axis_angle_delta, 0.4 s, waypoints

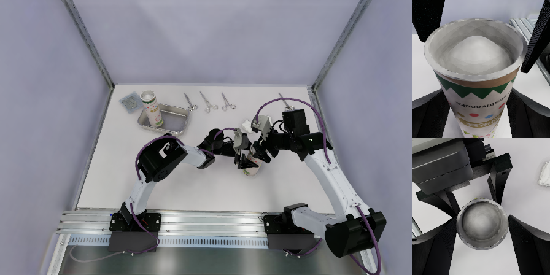R 242 -172 208, 37 63 -68, 89 -46 5, 66. L 240 -179 130, -15 -99 1, -99 15 -1, 64. Camera -171 16 963, 52 1 -86, 1 -100 -1

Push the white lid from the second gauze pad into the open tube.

right position: 0.0 0.0 -0.5; rotation: -0.27 0.89 0.38 1.5; gripper: 8.0
left position: 0.0 0.1 -0.3; rotation: 0.73 0.68 0.01 1.6; gripper: 5.0
